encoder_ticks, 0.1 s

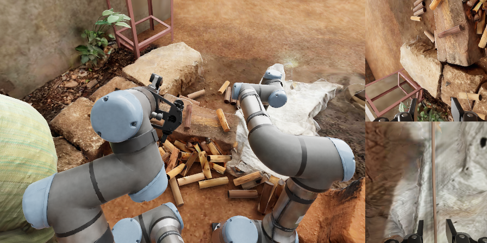R joints -97 -111 -91 -84 93 -9, 523 -390 150, -26 9 -96, 1 -100 -9, 31. L joints -68 -46 -95 -86 69 130, 316 91 628, 73 -9 -68, -59 40 -70, 46. Camera -103 31 1100, 57 -4 -82, -3 -100 3
949,787,1016,1092,3110,1946,31,1274,1529,970,1068,2833,3522,46

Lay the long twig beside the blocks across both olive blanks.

951,781,1011,1103,3110,1948,16,1274,1529,970,1068,2833,3522,47
